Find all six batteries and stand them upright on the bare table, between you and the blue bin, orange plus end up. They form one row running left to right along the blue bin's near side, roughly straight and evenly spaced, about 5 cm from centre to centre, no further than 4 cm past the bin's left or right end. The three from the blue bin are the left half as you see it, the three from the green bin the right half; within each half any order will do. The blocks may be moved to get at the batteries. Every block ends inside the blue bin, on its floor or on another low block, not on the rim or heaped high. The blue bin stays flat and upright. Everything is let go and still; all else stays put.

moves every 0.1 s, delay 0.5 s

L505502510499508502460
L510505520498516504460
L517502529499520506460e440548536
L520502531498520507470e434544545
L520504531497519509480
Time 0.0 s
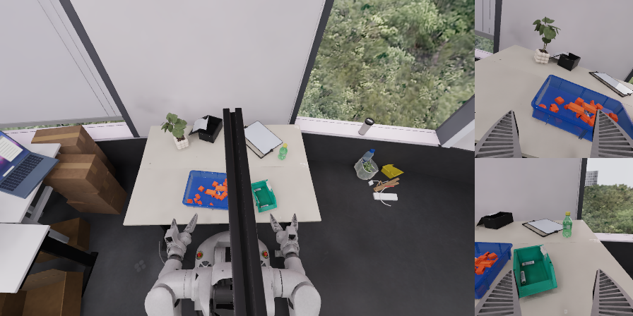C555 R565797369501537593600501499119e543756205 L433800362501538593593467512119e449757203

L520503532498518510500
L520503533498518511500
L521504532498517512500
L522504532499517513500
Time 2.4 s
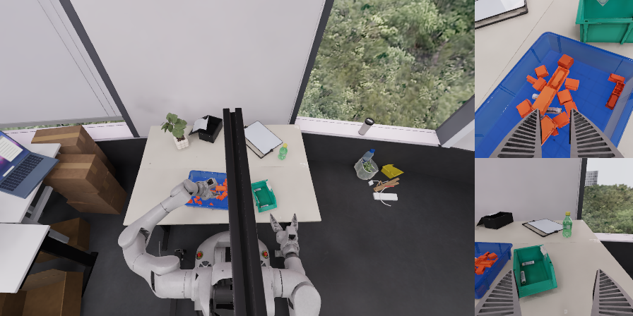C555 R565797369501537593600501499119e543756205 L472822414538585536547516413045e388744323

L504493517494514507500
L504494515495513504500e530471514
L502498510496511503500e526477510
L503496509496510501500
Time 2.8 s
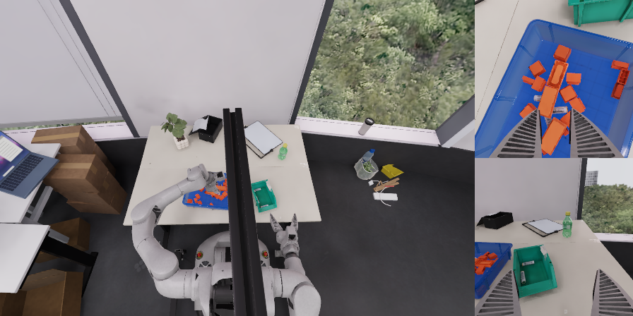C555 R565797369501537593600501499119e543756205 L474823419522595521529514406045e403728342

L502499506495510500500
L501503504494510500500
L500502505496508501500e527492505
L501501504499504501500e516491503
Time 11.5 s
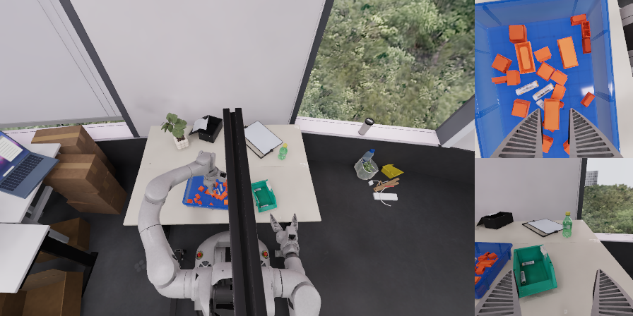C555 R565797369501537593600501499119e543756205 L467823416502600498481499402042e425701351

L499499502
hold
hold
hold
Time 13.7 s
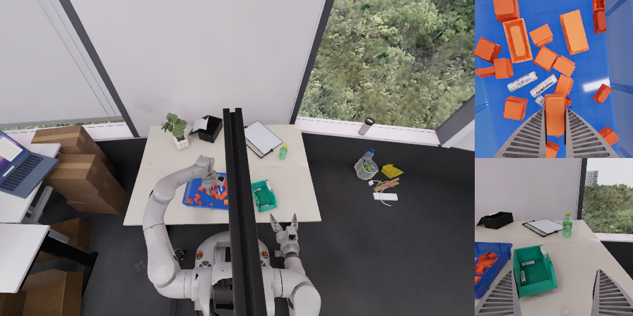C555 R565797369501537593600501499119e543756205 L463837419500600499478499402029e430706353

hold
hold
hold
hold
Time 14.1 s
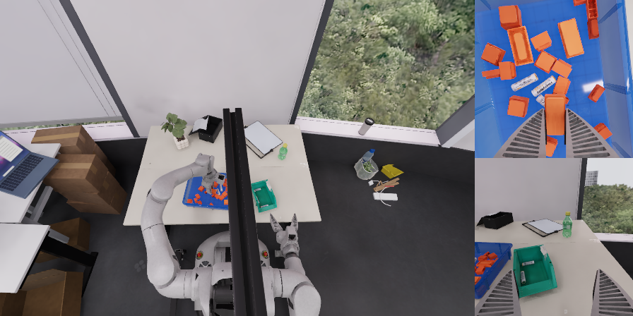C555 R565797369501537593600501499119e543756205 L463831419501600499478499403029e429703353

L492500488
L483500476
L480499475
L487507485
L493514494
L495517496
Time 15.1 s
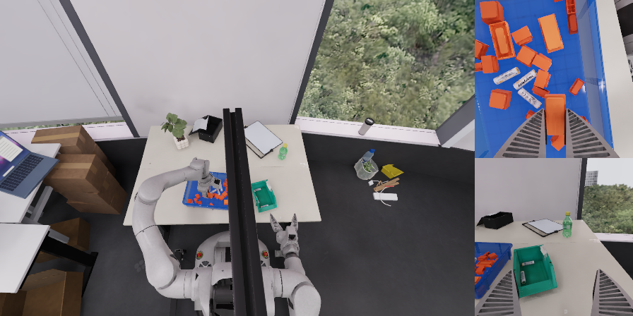C555 R565797369501537593600501499119e543756205 L458831410501600499478500402029e420698349

L497507500
L497506501
L497507501
L497508502
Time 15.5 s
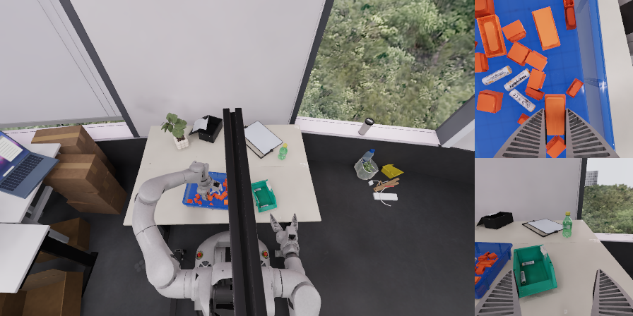C555 R565797369501537593600501499119e543756205 L457836408502600499478499402029e419701350

L497508502
L498505502500500501515
L498503502500500501515
L498502501500501501511
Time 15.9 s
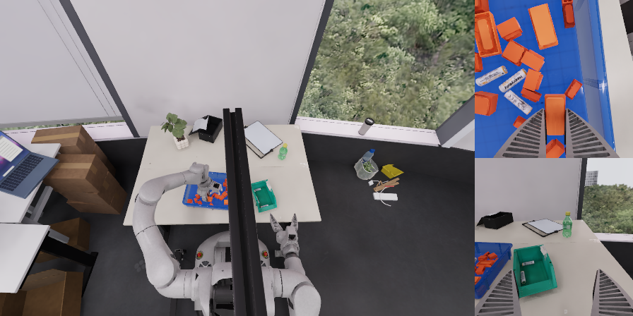C555 R565797369501537593600501499119e543756205 L457838407502600498479499402029e419702350

L499502501
L499502501
L498501501
hold
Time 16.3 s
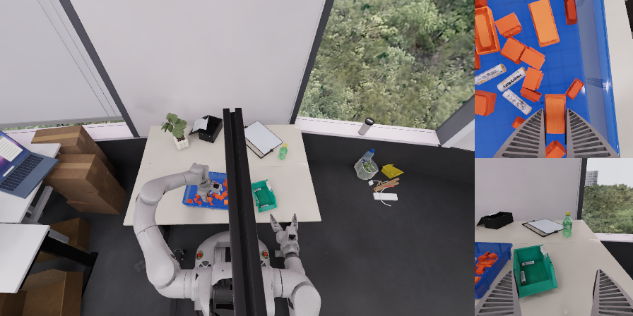C555 R565797369501537593600501499119e543756205 L457840408502600499479499402035e419703350

hold
hold
hold
hold
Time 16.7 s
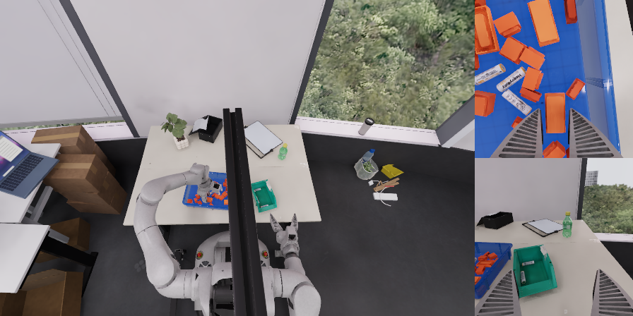C555 R565797369501537593600501499119e543756205 L457840408501600498479499402041e420703350

L500485500
L500469500
L505461505502507501500
L510462508503515502500
L515473509504519502500
L517483510504519502500
L518491508503520503500
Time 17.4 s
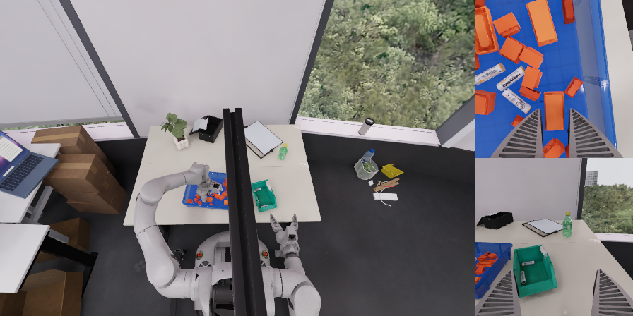C555 R565797369501537593600501499119e543756205 L456837408500600498478498403041e420701350

L518494509503520503500
L518496509504519503500
L517497509504519503500
L519497510504519503500
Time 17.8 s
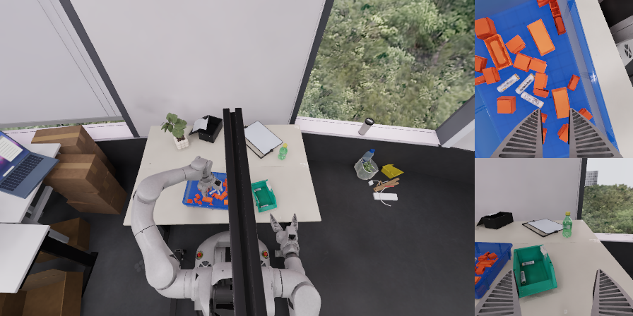C555 R565797369501537593600501499119e543756205 L460825411498600502459501409041e421694348

L519498510504519503500
L519499510504519503500
L518499510503519503500
L512498506502511501500
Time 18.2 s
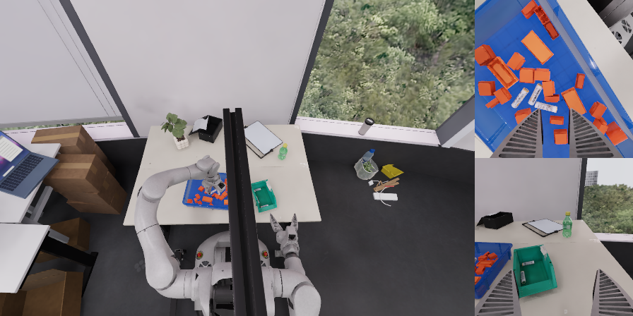C555 R565797369501537593600501499119e543756205 L466823414494599508435502424041e426692349

L511499504502510501500
L511500505502512502500
L513499505502512502500
L508499504502506501500
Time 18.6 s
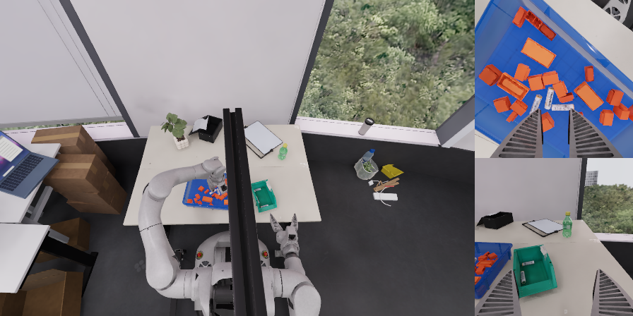C555 R565797369501537593600501499119e543756205 L473823418492599515417502445041e431692350

L506499503501505500500
L506499503501506500500
L507499503501507501500
L507499504501506501500
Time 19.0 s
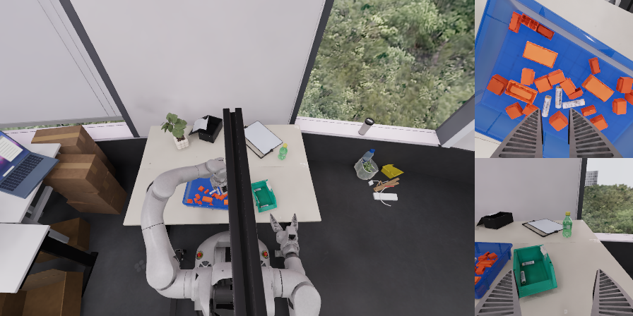C555 R565797369501537593600501499119e543756205 L477823420493598519409501459041e434692351

L507499504502506501500
L507500503502506501500
L505500500500504500500
L503499500
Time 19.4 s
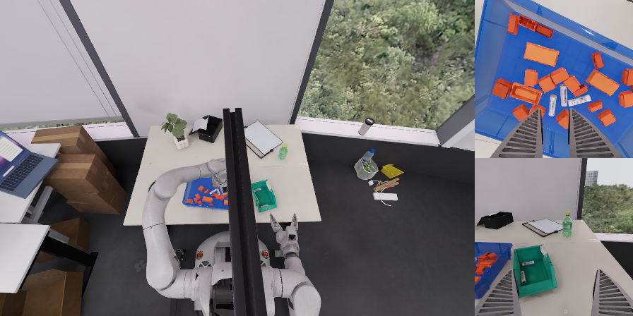C555 R565797369501537593600501499119e543756205 L479823421493597521405500468041e436692351

L501499501
L502499500
L502499500
L502499501
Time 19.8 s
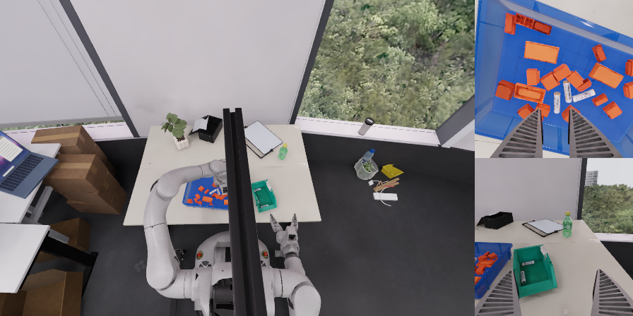C555 R565797369501537593600501499119e543756205 L481823422493597524403499474041e438692351

hold
L499513503500500500481
L497525506500500500481
L494533506500500500492
L495534506
L496527504
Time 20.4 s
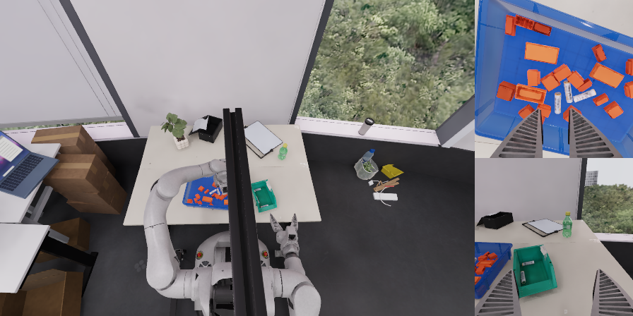C555 R565797369501537593600501499119e543756205 L481823422493597524403499476041e438693351

L498521503
L499515501
L500512499
L500508500
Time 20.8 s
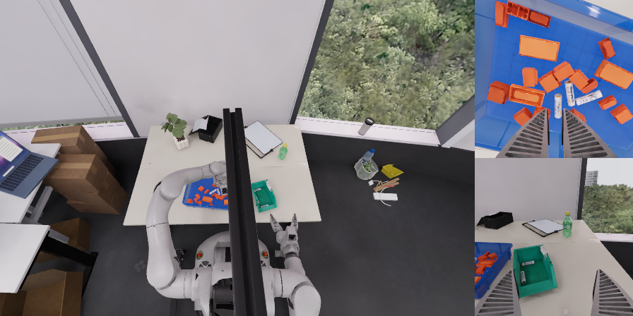C555 R565797369501537593600501499119e543756205 L481830425494597524403500476021e440697353

L499505501
L499503500500500500486
L499501500500501500486
hold
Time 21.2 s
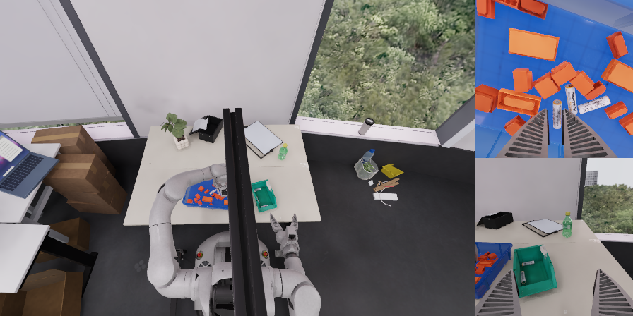C555 R565797369501537593600501499119e543756205 L480839426494597524403500476021e442704354

hold
hold
L499484499500500500504
L499466500
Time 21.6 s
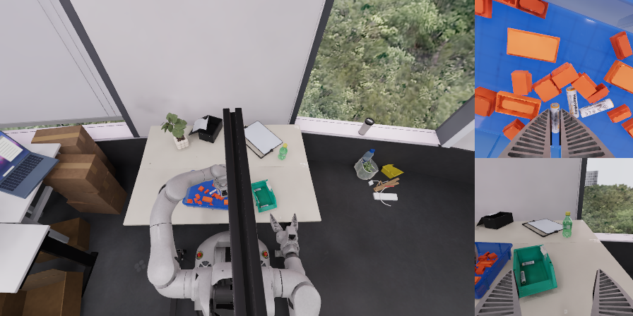C555 R565797369501537593600501499119e543756205 L480841426494597524403500476012e443705354

L500456501e485477495
L501454501e484478495
L498475500
L499491501
L501498498
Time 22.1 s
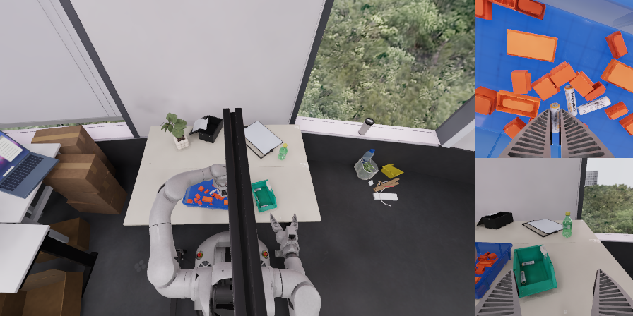C555 R565797369501537593600501499119e543756205 L479837426494597524403500477012e441703354

L501499498
L501499498
hold
hold
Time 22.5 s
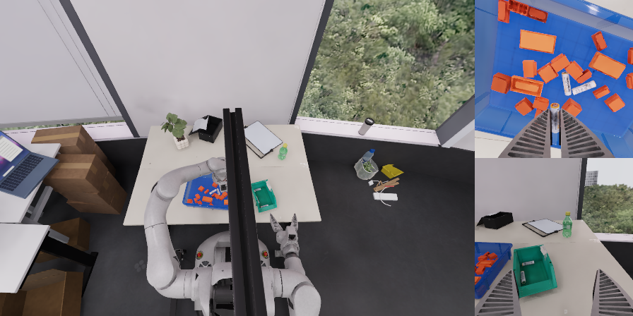C555 R565797369501537593600501499119e543756205 L479824427494597525403500477012e437695352

hold
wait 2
L498496495496495495500
L496492490492491490500
L491492489491489488500
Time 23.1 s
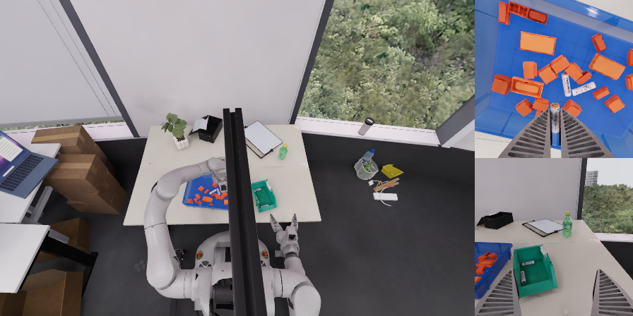C555 R565797369501537593600501499119e543756205 L479824426494597524403500477012e436695352

L490493487491489487500
L490495485490489487500
L490497484490490487500
L489498483490490488500
L489498482490489488500
L490499482490489487500
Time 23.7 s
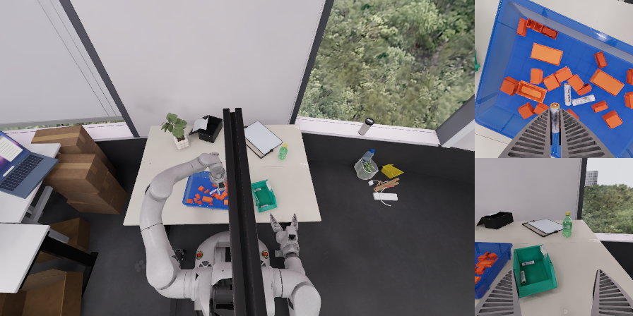C555 R565797369501537593600501499119e543756205 L479821422506599514407510465012e429695351

L489500482490490487500
L489500481490490487500
L489500481490489487500e471517488
L488500481490489487500e471518487
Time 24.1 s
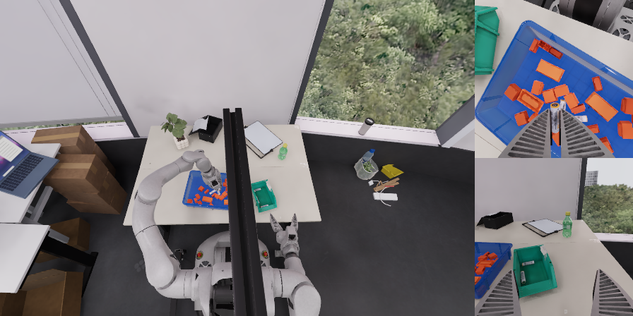C555 R565797369501537593600501499119e543756205 L476818415523597502416521450012e419697349

L488502479490490488500
L489502479490490488500
L490501479490489487500
L489503479490489487500
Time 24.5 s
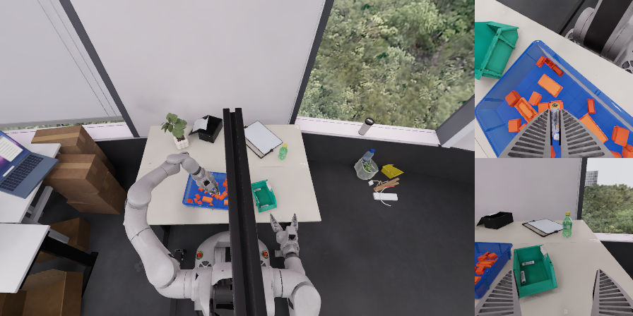C555 R565797369501537593600501499119e543756205 L473817408542591494430528435012e408702345

L488504478490490488500
L488505478490490488500
L488505479490489487500
L488507479490489488500
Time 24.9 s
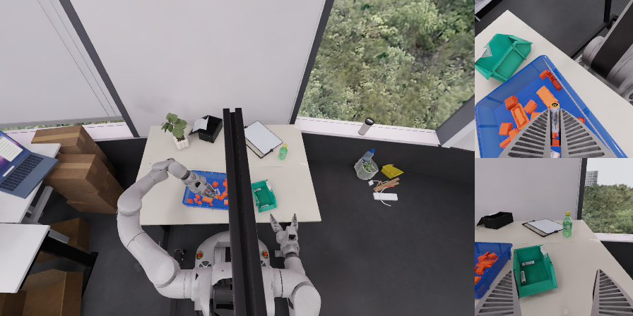C555 R565797369501537593600501499119e543756205 L470815400559580490446530421012e398708340

L488509479490489488500
L489511480490488488500
L489515480490488489500
L490517483490488489500
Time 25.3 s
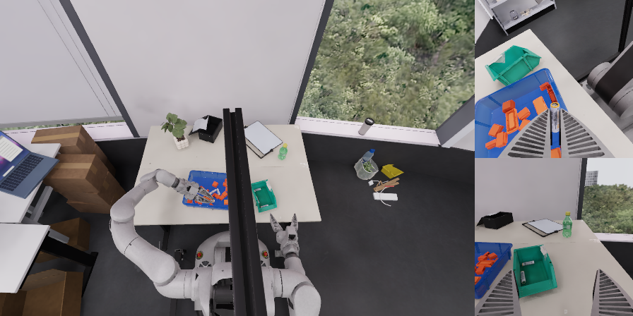C555 R565797369501537593600501499119e543756205 L467815393575565490464528411012e391715334

L490519484490488489500
L490522483490488490500
L491523483490487490500
L493523487490487490500
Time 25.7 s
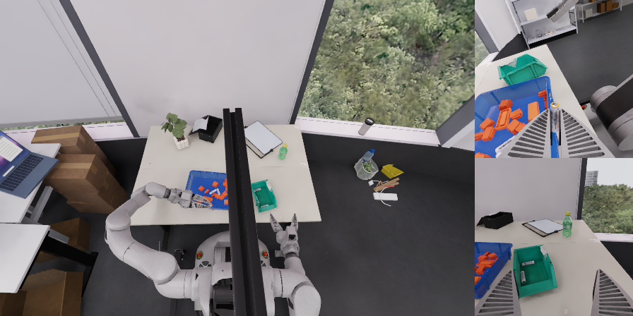C555 R565797369501537593600501499119e543756205 L463816385587549496484520403012e386723328

L494524489490487490500
L498523494494493495500
L501520499
L502513504
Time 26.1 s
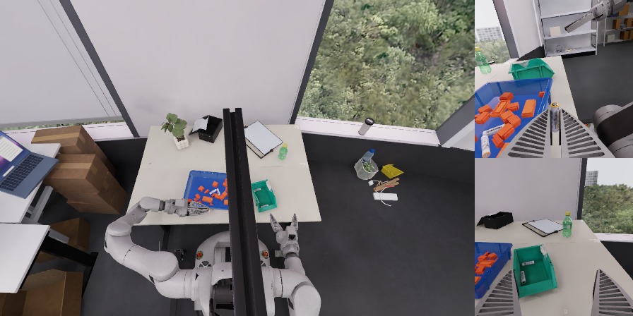C555 R565797369501537593600501499119e543756205 L460822381594534507504509400012e385733324

L502510502
L501509501
L501508501
L501508501
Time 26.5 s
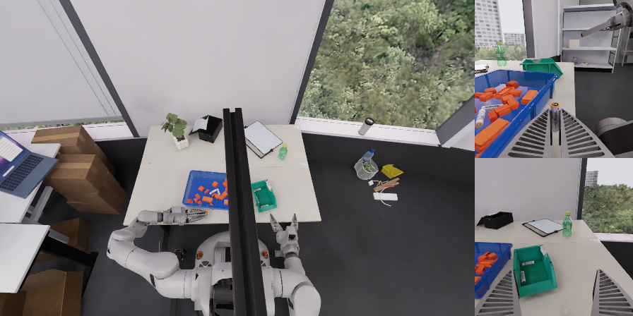C555 R565797369501537593600501499119e543756205 L458830379595525518519498402012e386743322

L501508501
L501508500
L501508499
L501505499500500500520
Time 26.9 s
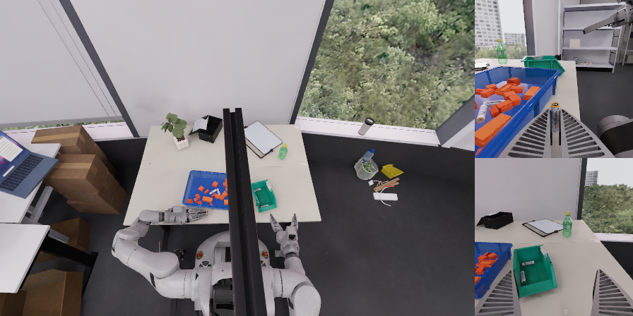C555 R565797369501537593600501499119e543756205 L458833381595525517519497402012e389747323

L501503499500500500520
L500501499500500500514
hold
hold
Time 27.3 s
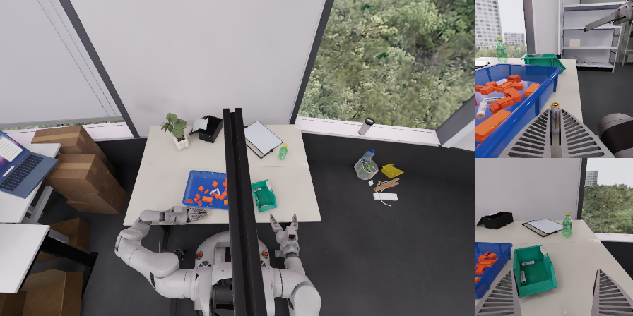C555 R565797369501537593600501499119e543756205 L458835382595525517519497402012e391750324

hold
hold
hold
hold
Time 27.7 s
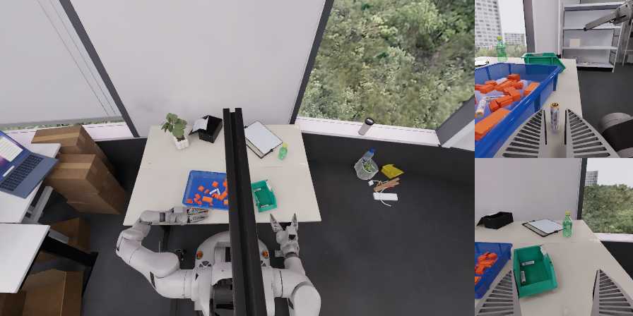C555 R565797369501537593600501499119e543756205 L458836381595525517519497402030e392751324

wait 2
L493499499
L485498498
L480488497
L479480496
L483470505495500505510
L488466512489499511510
L494463530490496513506
L499469536492495514500
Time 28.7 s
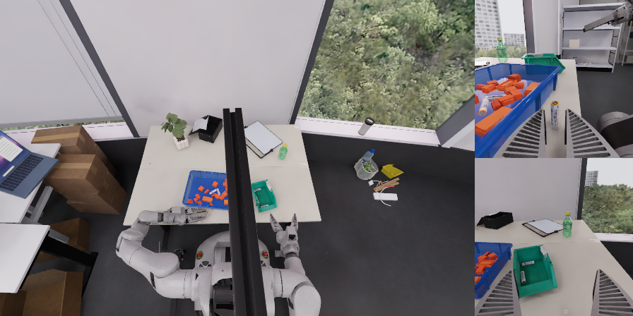C555 R565797369501537593600501499119e543756205 L455835381595525517519497402031e390749323

L503483534493495515500
L505491533494495515500
L506497529494494516500
L506500526495494516500e502478503
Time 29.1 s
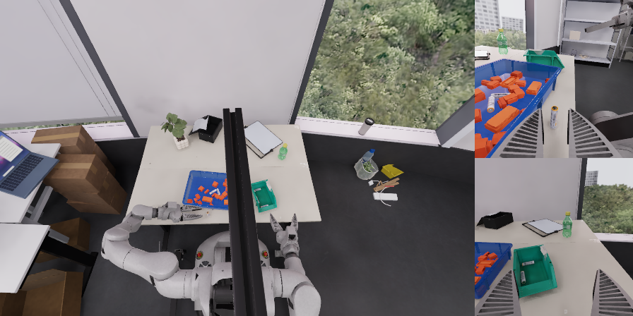C555 R565797369501537593600501499119e543756205 L450826382592536515520488403039e382733320

L507501523495494516500
L506503521495494517500
L506502519496495517500
L508498519497495515500
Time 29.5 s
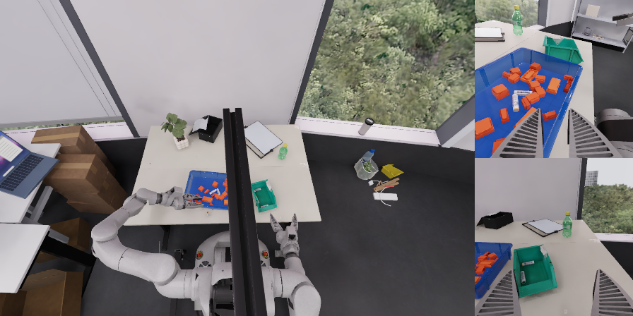C555 R565797369501537593600501499119e543756205 L450821395581556517531483407040e378717317

L506498510499497510500
L505499508499497509500
L504500509498496510500
L505499509499497510500
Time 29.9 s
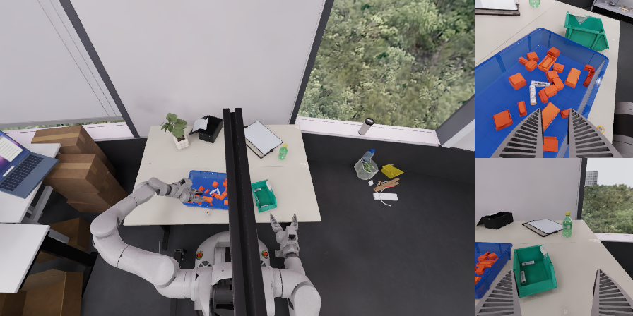C555 R565797369501537593600501499119e543756205 L452822405564574519544484412040e381709321

L504500505499498507500
L503500503499499506500
L502499505500498506500e508498508
L501499507500497506500e509498508
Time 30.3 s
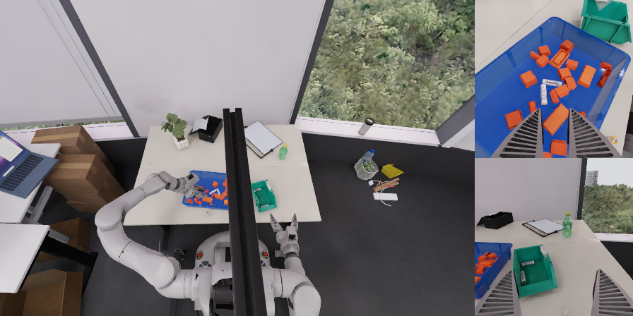C555 R565797369501537593600501499119e543756205 L453823410551584520552489415040e385703326

L501503502498498507500
L501503503498498507500
L501500504500498505500
hold
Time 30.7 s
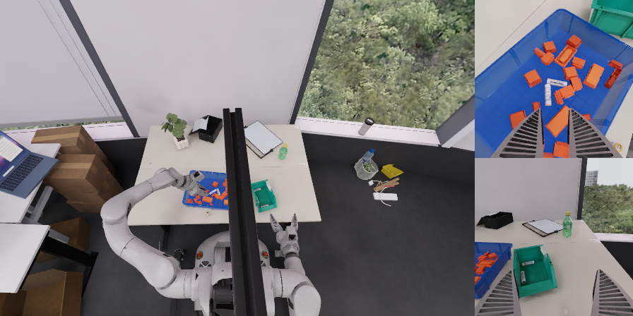C555 R565797369501537593600501499119e543756205 L455822413541588521556494417040e390700331

hold
hold
hold
hold
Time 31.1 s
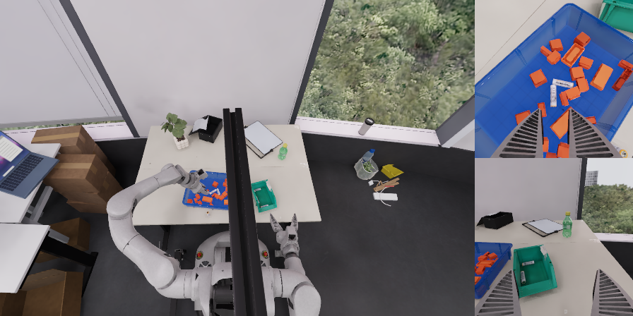C555 R565797369501537593600501499119e543756205 L456823415533592521559497420040e394699335

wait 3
L504512502500501500480
L507525504500501500480
L507533506500500500491
L506534506
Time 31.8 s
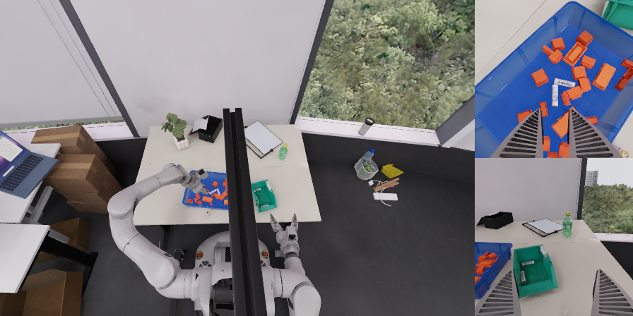C555 R565797369501537593600501499119e543756205 L455823415532592522560498420040e395699336

L507528506
L508521507
L505515506
L502512504e503512503
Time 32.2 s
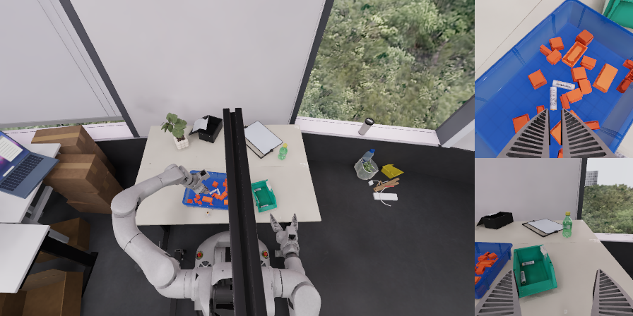C555 R565797369501537593600501499119e543756205 L458828416532592521559498420018e397701338

L500508503
L497509499
L496506500500501501490
L497503501500501501489
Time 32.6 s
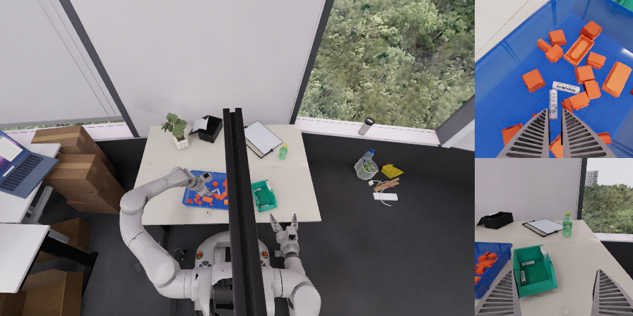C555 R565797369501537593600501499119e543756205 L461837418532592521560497420018e401707342

L498502501
L497502500
L497502500
L497485500500500500504
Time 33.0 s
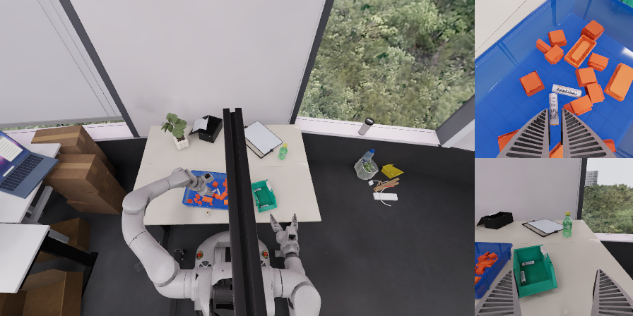C555 R565797369501537593600501499119e543756205 L462839419532592522559498420015e402709343

L498468500
L500456501
L502453501
L501471501
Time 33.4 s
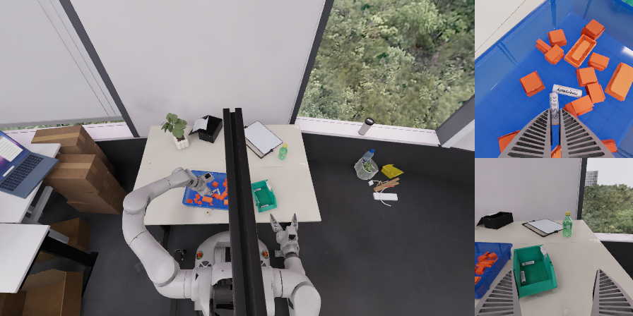C555 R565797369501537593600501499119e543756205 L462840419532592521559498419012e402709343

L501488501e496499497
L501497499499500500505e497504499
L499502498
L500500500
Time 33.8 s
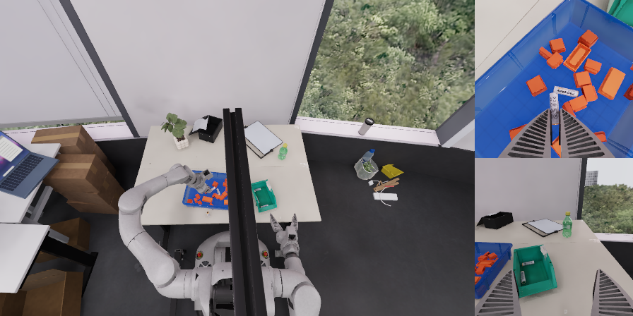C555 R565797369501537593600501499119e543756205 L461828419532592521559498419009e400704341

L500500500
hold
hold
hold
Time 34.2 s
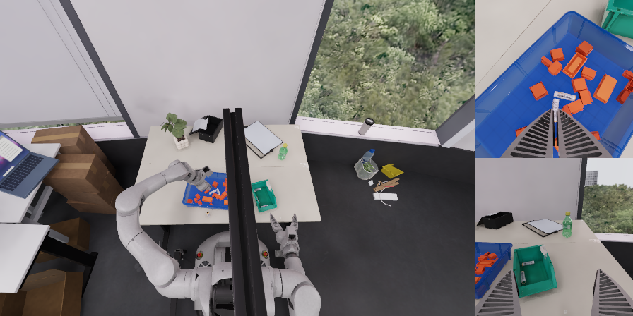C555 R565797369501537593600501499119e543756205 L462823420532592521559498419004e399702340

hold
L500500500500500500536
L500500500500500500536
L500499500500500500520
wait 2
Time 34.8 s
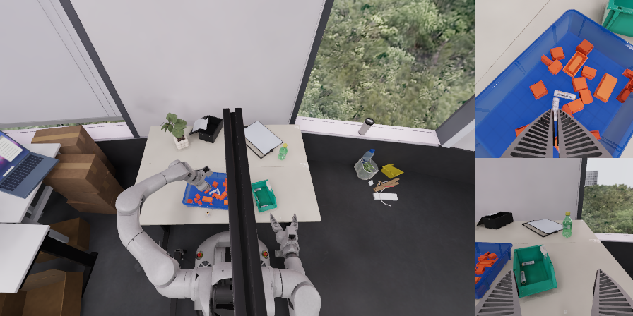C555 R565797369501537593600501499119e543756205 L462823420532592521559498419004e399702340

hold
L495506500500507500480
L490512500501514500480
L497517503501509499492
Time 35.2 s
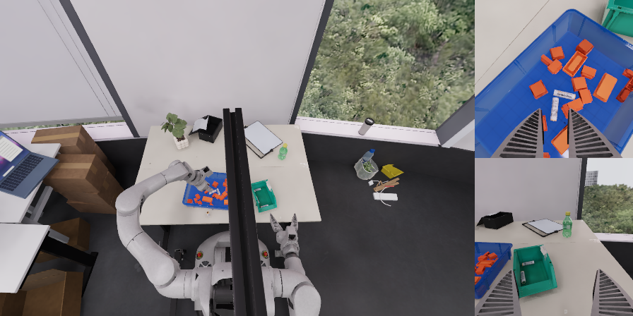C555 R565797369501537593600501499119e543756205 L461823419532592521559498419039e399702340

L506519506
L509524504
L509525504
L508521504
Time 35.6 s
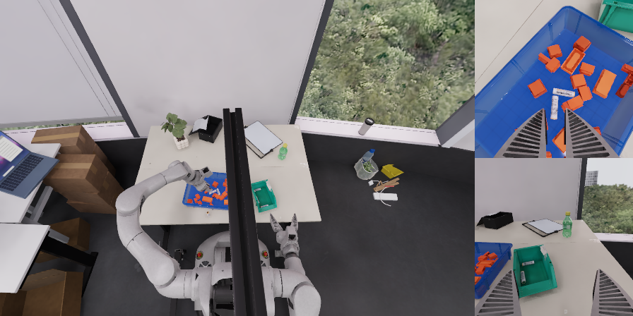C555 R565797369501537593600501499119e543756205 L460825419533593518553498415023e400703340

L508517504
L505513503
L502511502
L501507502
